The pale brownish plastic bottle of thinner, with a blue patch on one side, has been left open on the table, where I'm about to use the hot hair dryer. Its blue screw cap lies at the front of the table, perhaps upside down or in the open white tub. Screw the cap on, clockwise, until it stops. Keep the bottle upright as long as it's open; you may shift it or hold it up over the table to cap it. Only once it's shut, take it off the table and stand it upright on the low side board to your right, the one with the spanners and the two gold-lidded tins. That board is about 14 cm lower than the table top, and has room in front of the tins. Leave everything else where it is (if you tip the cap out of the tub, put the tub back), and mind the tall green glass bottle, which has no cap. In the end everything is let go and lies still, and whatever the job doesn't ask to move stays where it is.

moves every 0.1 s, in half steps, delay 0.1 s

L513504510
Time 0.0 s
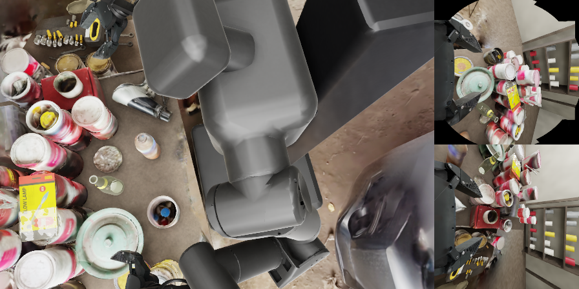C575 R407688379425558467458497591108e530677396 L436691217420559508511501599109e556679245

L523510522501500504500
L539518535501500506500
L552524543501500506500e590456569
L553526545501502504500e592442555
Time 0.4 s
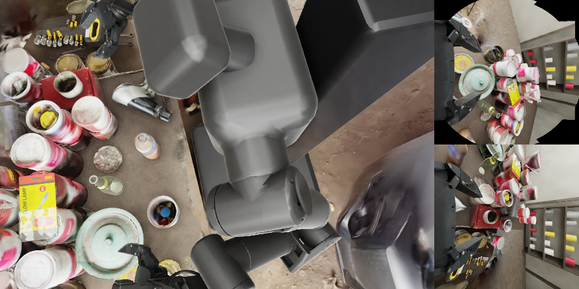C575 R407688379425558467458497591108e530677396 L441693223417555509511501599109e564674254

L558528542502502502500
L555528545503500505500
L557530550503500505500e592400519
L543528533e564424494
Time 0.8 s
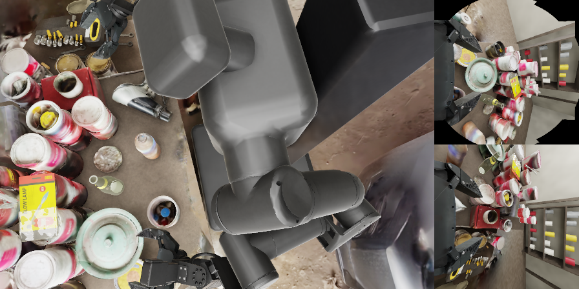C575 R407688379425558467458497591108e530677396 L451697231414550509512501599109e580661263

L545528536502502498500
L548522544503502507500
L559532550503500505500e549412510
L541528533e533438483
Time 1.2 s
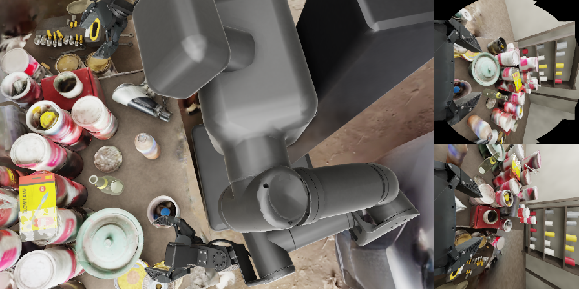C575 R407688379425558467458497591108e530677396 L461701240412547510512501599109e591646265

L537534534504502501500
L539540537503502505500
L547552538504502503500e515466482
L538558530501500504500e508486461
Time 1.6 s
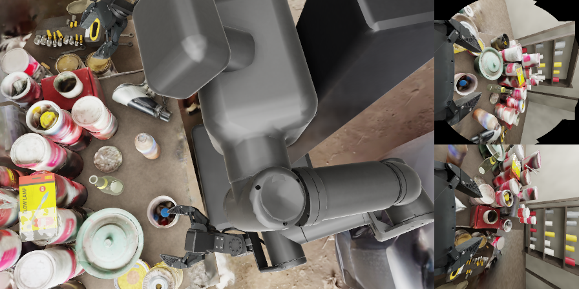C575 R407688379425558467458497591108e530677396 L467709246410543511513501599109e594640264

L532570529
L526574527504502503500
L514544514e495514459
L514546514e494514448
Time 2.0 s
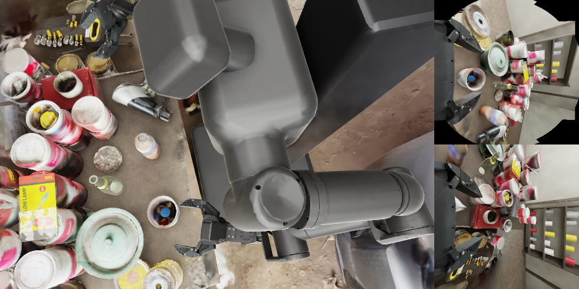C575 R407688379425558467458497591108e530677396 L472720250410541512513500599109e593642259

L517558521500504502500
L522572524501502504500
L514548512e485524465
L510548512e483526453
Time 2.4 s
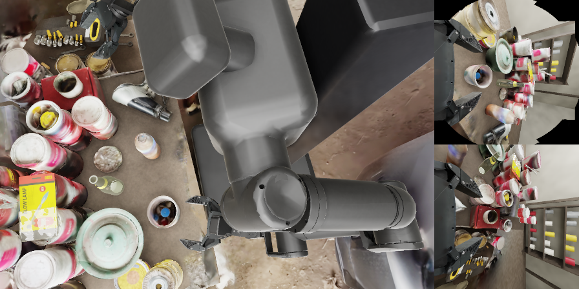C575 R407688379425558467458497591108e530677396 L475731253409539512514500599109e590647253

L511560518502504502500
L517574521501502504500
L511548510
L503542505e474530472
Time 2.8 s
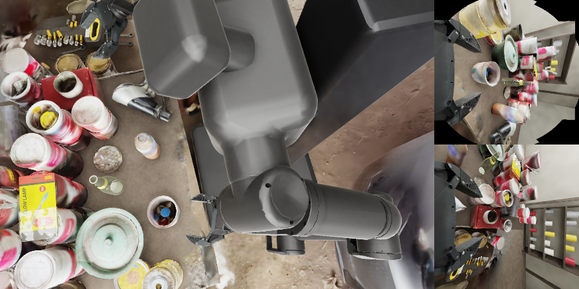C575 R407688379425558467458497591108e530677396 L478741256408537514515500599109e586653249

L500544502502500502500e469534465
L503546507
L501538504500502502500
L500530502
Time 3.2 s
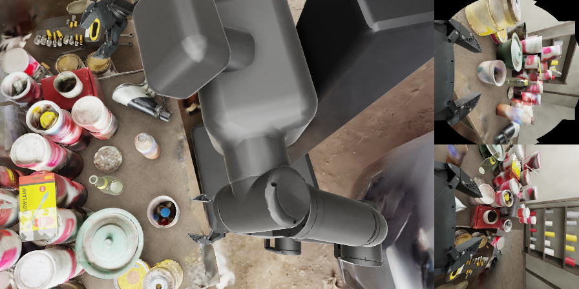C575 R407688379425558467458497591108e530677396 L478749256408536514515500599109e581659246

L499522504e480518485
L499516504e483514479
L500514502
L500514500
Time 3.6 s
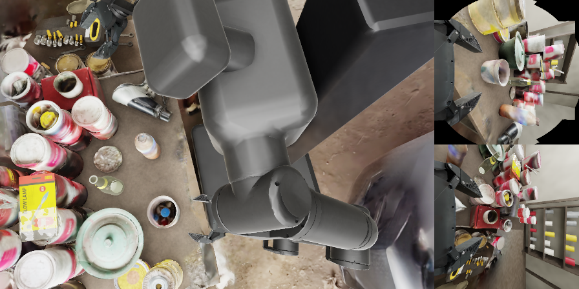C575 R407688379425558467458497591108e530677396 L478753256408535514515500599109e578663245

L500512500502500502500
L500512502
L500514500e486510488
L500510500e488508484
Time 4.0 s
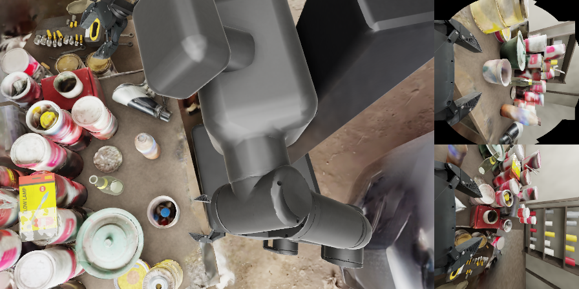C575 R407688379425558467458497591108e530677396 L478755256407534514515500599109e576665245

L500506502
hold
hold
hold
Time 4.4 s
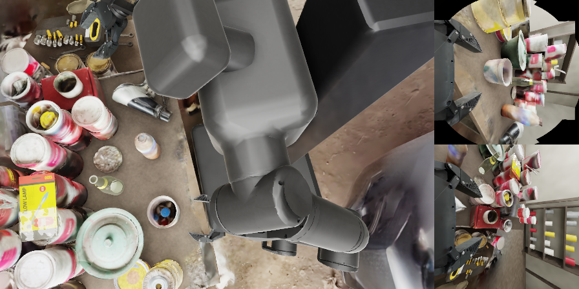C575 R407688379425558467458497591108e530677396 L478756256407534515516500599109e575665243

L488496500
L474492500
L455486503
L443486503
L439492504
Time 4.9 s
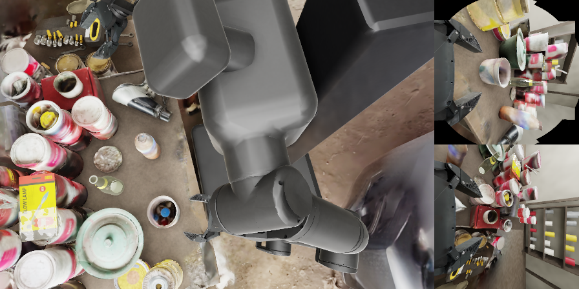C575 R407688379425558467458497591108e530677396 L471755257408535515515500599109e574666243

L442500505
L465502504
L469500505
L468504507e481512491
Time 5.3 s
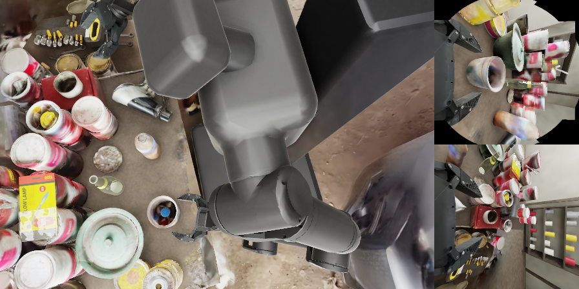C575 R407688379425558467458497591108e530677396 L463756257407535514515500599109e570669242

L466502507e480512489
L477502506
L483502503
L486504502
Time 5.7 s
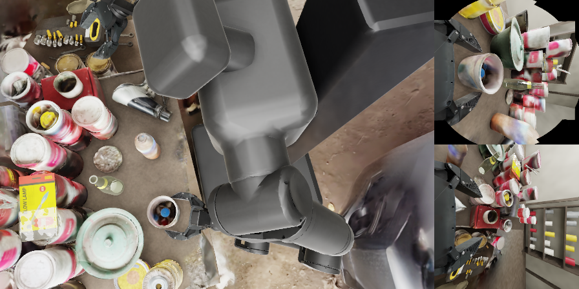C575 R407688379425558467458497591108e530677396 L457756258407534515516500599109e568671242

L486502502
L488502502
L489502502
L491502503
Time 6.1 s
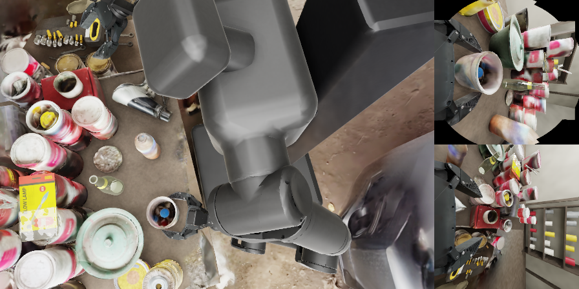C575 R407688379425558467458497591108e530677396 L455756259407534514515500599109e566672241

L491504503
L489504502e490504488
L494502501500500500460e492502489
L498500502500502500460
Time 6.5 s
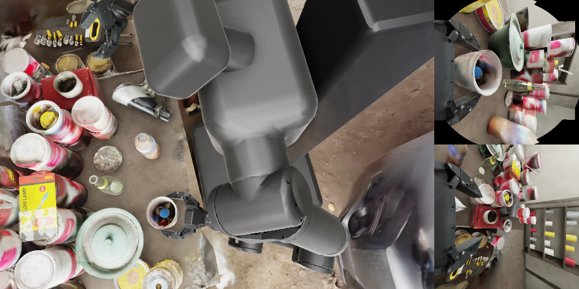C575 R407688379425558467458497591108e530677396 L453756259407534514515500599106e565672241

L502502500500500500460
L502502500500500500460
L502502500500500500460
hold
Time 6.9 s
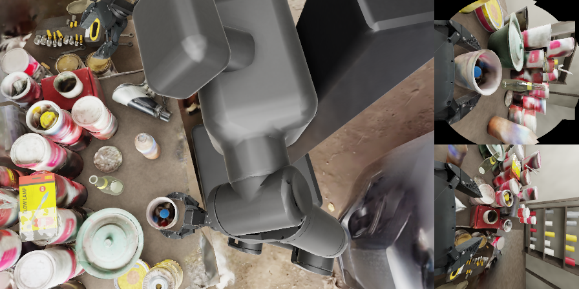C575 R407688379425558467458497591108e530677396 L453756259407534514515500599106e565672240

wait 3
L500494502
L500486502
L502472512512498498490
L503460519525498498490
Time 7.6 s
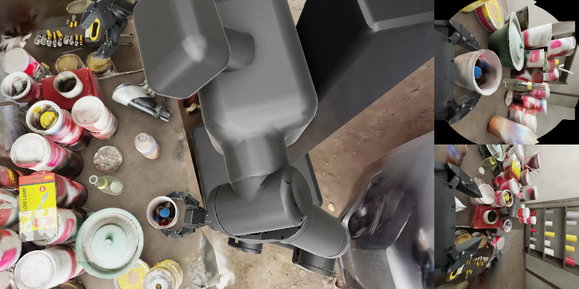C575 R407688379425558467458497591108e530677396 L454755260408535515514496599106e567671240

L503458529533498497490
L503464531535496498490
L502472535537496496490
L505480533537496496490
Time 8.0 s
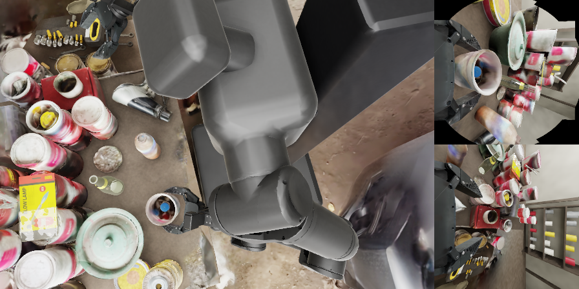C575 R407688379425558467458497591108e530677396 L455749267408534522510468594106e570668240

L503480533535496496490
L503482533537496494490
L502478535537496494490
L503480533535496494490
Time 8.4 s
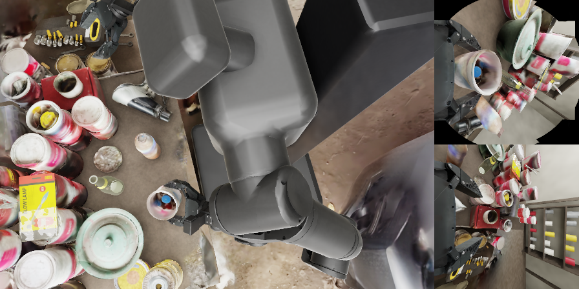C575 R407688379425558467458497591108e530677396 L456747272409533527505446584106e572667240

L504482535535498494490
L503482533536498492490
L503482533536498492490
L503482533536498492490
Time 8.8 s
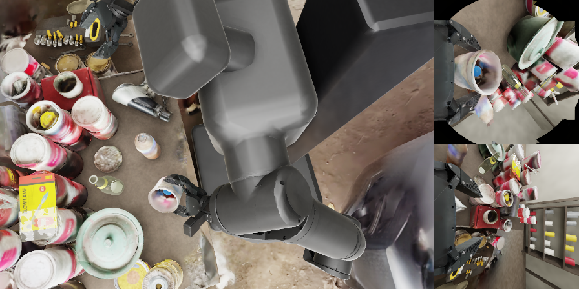C575 R407688379425558467458497591108e530677396 L458745279411531533499426567106e573666240

L503484533536496492490
L503484531536496492490e505498509
L503486531534498489490
L501488529534498487490
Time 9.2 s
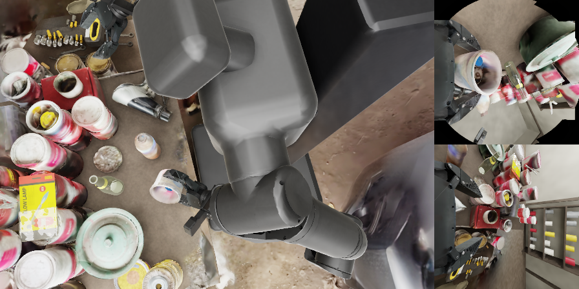C575 R407688379425558467458497591108e530677396 L460744287413529540489410542106e574666241

L499488528534498487490
L499488528534498489490
L498490526534496489490
L498496522532496487490
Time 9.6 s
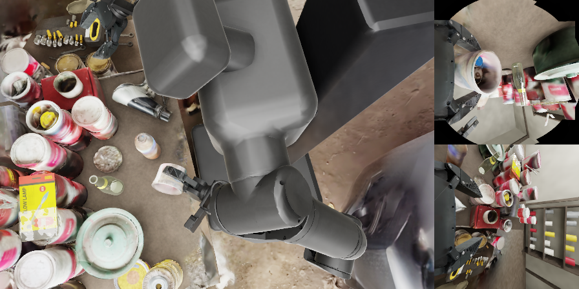C575 R407688379425558467458497591108e530677396 L460743293415528545480404521106e573666241

L498496512517498493490
L497500508517498493490
L498502510524496490490
L497502508519496493490
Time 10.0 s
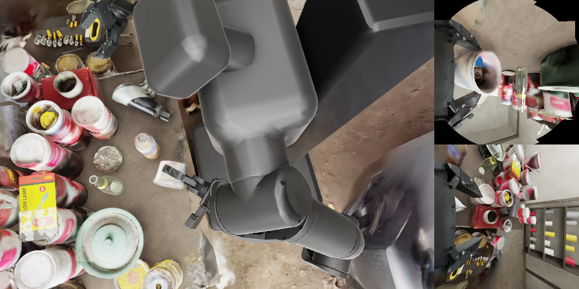C575 R407688379425558467458497591108e530677396 L461744296417527548471404503106e572667241

L495500505517496493490
L497500506520494491490
L497502506518496491490
L498502502518496491490
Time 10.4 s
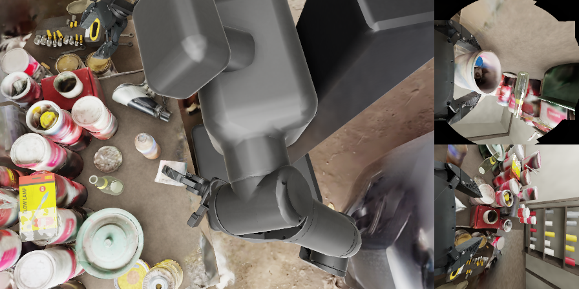C575 R407688379425558467458497591108e530677396 L462745298417526550464407489106e571668242

L494500497520494489490
L494500497522492487490
L494498497522492489490
L494498497520492489490
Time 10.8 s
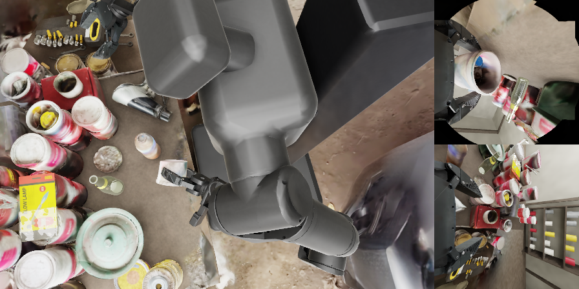C575 R407688379425558467458497591108e530677396 L461745298417526550458413475106e570669242

L496498497520492489490
L496496497522492489490
L496496497522494487490
L494496497520494489490
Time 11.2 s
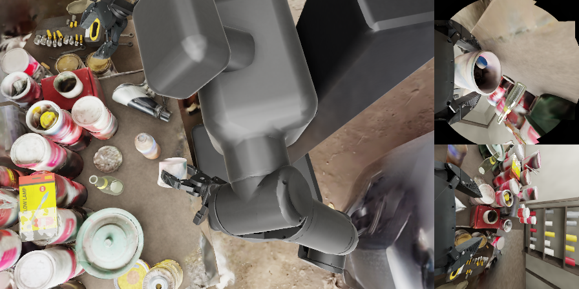C575 R407688379425558467458497591108e530677396 L462745298417526550451423459106e570669243

L494494497520492489490
L496494497520492489490
L498494498518494491490e497500491
L498498498511496494490e496500487
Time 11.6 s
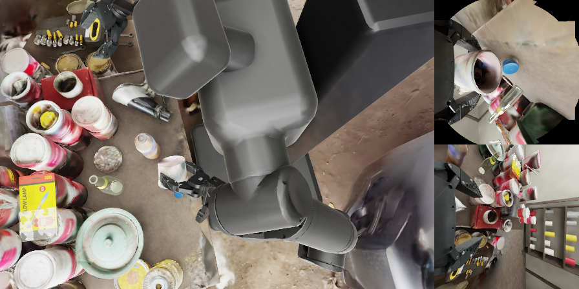C575 R407688379425558467458497591108e530677396 L461744297417526549448433446106e570670243

hold
hold
L498496500
L498496498
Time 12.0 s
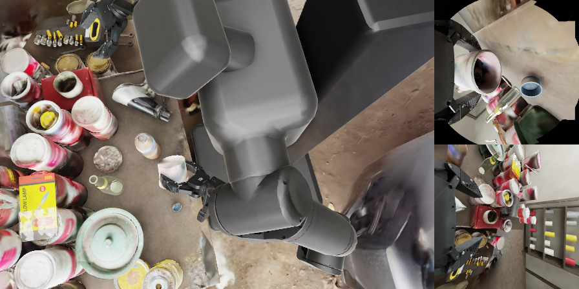C575 R407688379425558467458497591108e530677396 L461744298417526549447435445106e570669242

L498496500
hold
hold
hold
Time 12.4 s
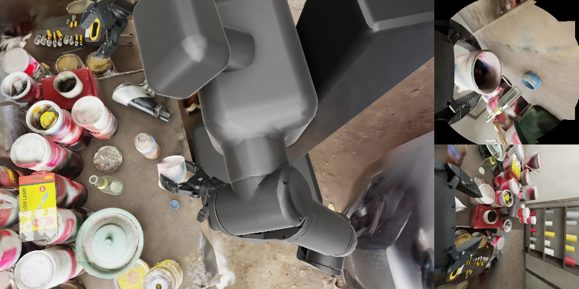C575 R407688379425558467458497591108e530677396 L461744297417526549448435445106e570669242

hold
hold
L500498500493502503490
L500496500487504508490
L500492498477508515490
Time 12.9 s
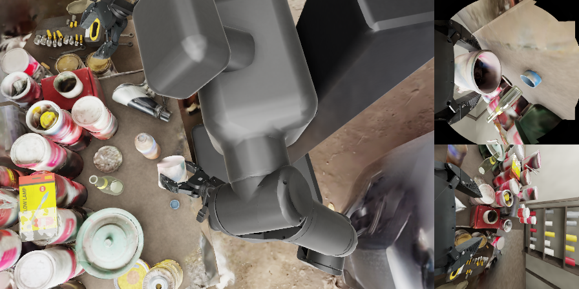C575 R407688379425558467458497591108e530677396 L461744298417526549449431449106e570669241

L500492498471510518490
L500488498471510518490
L500486500471510518490
L500486498469510519490
